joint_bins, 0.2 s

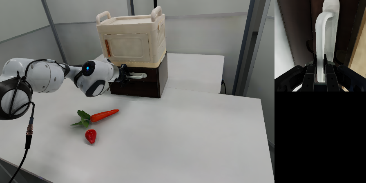R joints 11 37 -7 -91 34 184 -126, 875 25 159, 82 0 -57, 56 13 82, 15. Camera 130 -555 667, 68 49 -55, 52 -85 -13

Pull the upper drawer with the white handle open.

114 114 146 106 130 139 119 0
